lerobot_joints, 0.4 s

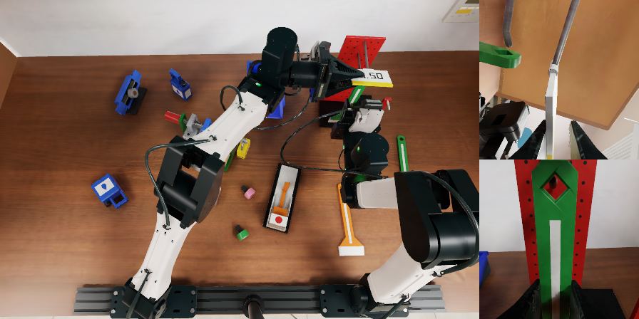R joints 2 109 32 74 8 0, 463 -248 152, 99 -9 -4, -9 -100 1, 22. L joints -32 140 119 20 63 -107, 448 -210 278, -9 -100 0, 29 -2 96, 16. Camera 56 36 790, 37 1 -93, -1 -100 -1
{"right_j1.pos": 2.2, "right_j2.pos": 108.8, "right_j3.pos": 32.4, "right_j4.pos": 73.9, "right_j5.pos": 7.7, "right_j6.pos": 0.0, "right_grip.pos": 23, "left_j1.pos": -32.1, "left_j2.pos": 139.5, "left_j3.pos": 118.7, "left_j4.pos": 20.4, "left_j5.pos": 62.6, "left_j6.pos": -106.5, "left_grip.pos": 17}

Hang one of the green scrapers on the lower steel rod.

{"right_j1.pos": 2.3, "right_j2.pos": 109.0, "right_j3.pos": 32.9, "right_j4.pos": 74.0, "right_j5.pos": 7.7, "right_j6.pos": 0.0, "right_grip.pos": 9, "left_j1.pos": -32.1, "left_j2.pos": 139.5, "left_j3.pos": 118.7, "left_j4.pos": 20.4, "left_j5.pos": 62.6, "left_j6.pos": -106.5, "left_grip.pos": 16}
